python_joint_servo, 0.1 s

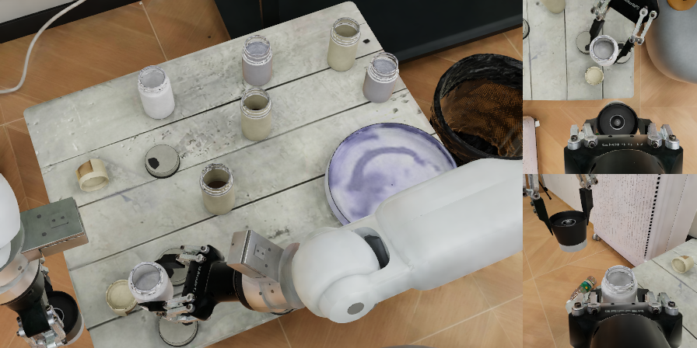R joints -2 65 -66 110 80 -22 35, 425 193 423, 46 68 -58, 83 -56 0, 53. L joints -82 -54 140 -108 -57 19 47, 404 305 494, 0 0 -100, -100 1 0, 61. Camera 123 156 1265, 42 -18 -89, -39 -92 0
right.servo_j([-0.030, 1.138, -1.160, 1.914, 1.402, -0.391, 0.603])
right.gripper.move(0.053)
left.servo_j([-1.434, -0.948, 2.448, -1.891, -0.988, 0.331, 0.825])
left.gripper.move(0.061)

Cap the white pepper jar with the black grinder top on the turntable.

right.servo_j([-0.024, 1.207, -1.192, 1.877, 1.407, -0.372, 0.616])
right.gripper.move(0.012)
left.gripper.move(0.020)
